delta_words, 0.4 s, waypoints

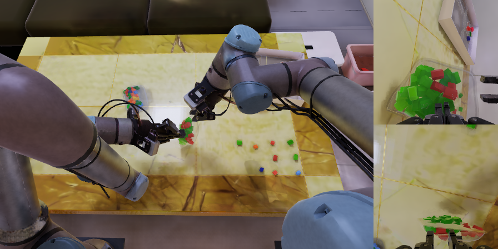R -2 703 424, -38 92 -8, 22 0 -98, 21. L -48 751 384, 84 50 19, 49 -87 11, 4. Camera 857, -4 87 49, 100 4 0

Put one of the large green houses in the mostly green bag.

R right 57 up 34 near 9 tipaway 0 open 5 L down 1 tipaway 0 close 4
